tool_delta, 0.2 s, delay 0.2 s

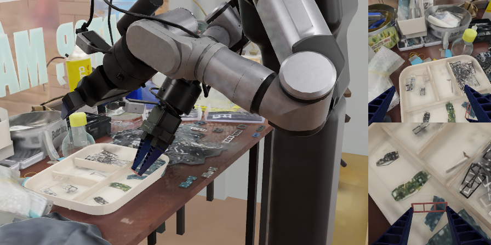R -106 473 1087, -53 78 -33, -36 15 92, 51. L -202 304 1004, -61 58 54, 64 -4 76, 103. Camera 502, 0 32 95, 100 0 0

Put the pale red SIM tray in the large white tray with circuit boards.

R501501500499500501515
